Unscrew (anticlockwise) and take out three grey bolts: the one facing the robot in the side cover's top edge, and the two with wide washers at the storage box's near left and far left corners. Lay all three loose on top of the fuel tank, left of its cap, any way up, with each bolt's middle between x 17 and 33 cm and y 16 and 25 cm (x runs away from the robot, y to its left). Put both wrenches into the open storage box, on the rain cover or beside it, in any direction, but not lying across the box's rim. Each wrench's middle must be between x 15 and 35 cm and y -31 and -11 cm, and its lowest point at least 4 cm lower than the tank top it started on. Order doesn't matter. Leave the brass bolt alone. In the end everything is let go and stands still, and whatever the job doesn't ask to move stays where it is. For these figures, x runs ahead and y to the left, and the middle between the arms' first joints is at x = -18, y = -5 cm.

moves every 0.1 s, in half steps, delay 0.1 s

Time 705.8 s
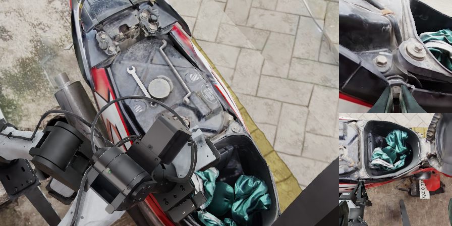C564 R504732329542587525552500415098 L484819362583532545554469422010

L500496500430478461491
L494496495451484473491
L485496489470490484491
L470496480484494491491
L454494475493496497491
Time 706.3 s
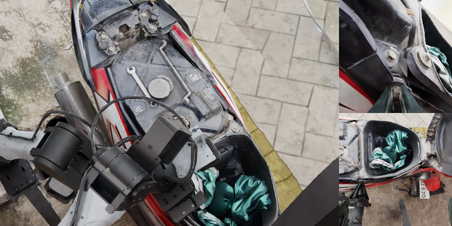C564 R504732329542587525552500415098 L483819361584532544554441440010

L445484471501500503491
L445472477506500507491
L459448499515506516491
L469438519524512524491
L475440530531518534491
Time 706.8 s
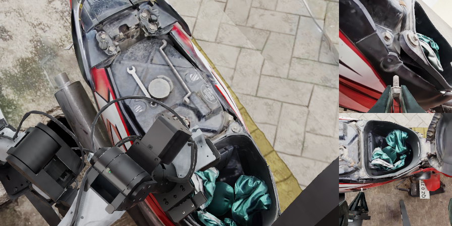C564 R504732329542587525552500415098 L475812356585535539553443437010

L480450530536524541491
L477462527540530547491
L473470525541534550491
L469474530543536555491
L465476533542536557491
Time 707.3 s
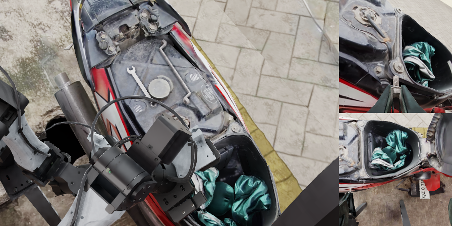C564 R504732329542587525552500415098 L474797362584542534551461423010

L465470548544538564491
L471460559544540568491
L475462590536532571491
L475476607529524572491
L476510621512512569491
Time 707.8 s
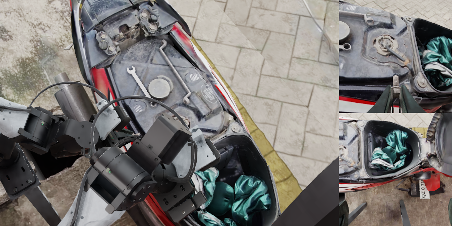C564 R504732329542587525552500415098 L474783381573558537551491414010

L480526621500504562491
L492530619490498550491
L503522620484496539491
L513508622481498527491
L517500622480498520491
